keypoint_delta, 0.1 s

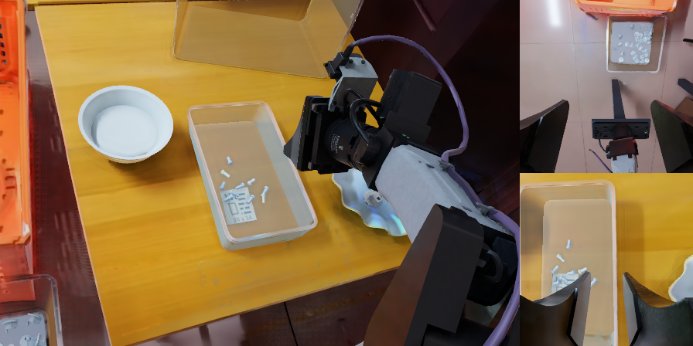R 244 604 456, -32 64 69, 94 12 32, 34. L -340 394 178, -14 88 45, 95 0 31, 87. Camera 704, 24 81 53, 96 -29 0

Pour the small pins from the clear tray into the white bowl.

R503510506498487509488486508
